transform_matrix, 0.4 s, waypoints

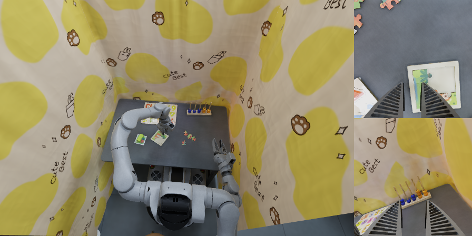R 426 -262 212, 97 16 -17, 7 -91 -41, 47. L 556 131 38, 1 1 -100, -80 59 0, 32. Camera -159 3 1384, 54 2 -84, 8 -100 2
right matrix: 0.223 0.072 0.972 0.426 -0.391 -0.907 0.156 -0.262 0.893 -0.415 -0.174 0.212; gripper: 0.047
left matrix: -0.595 -0.804 0.014 0.556 -0.804 0.595 0.014 0.131 -0.019 -0.003 -1.000 0.038; gripper: 0.032

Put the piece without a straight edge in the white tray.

right matrix: 0.222 0.072 0.972 0.426 -0.391 -0.907 0.156 -0.262 0.893 -0.415 -0.173 0.213
left matrix: -0.878 -0.472 0.080 0.576 -0.471 0.881 0.041 0.027 -0.090 -0.002 -0.996 0.042; gripper: 0.031
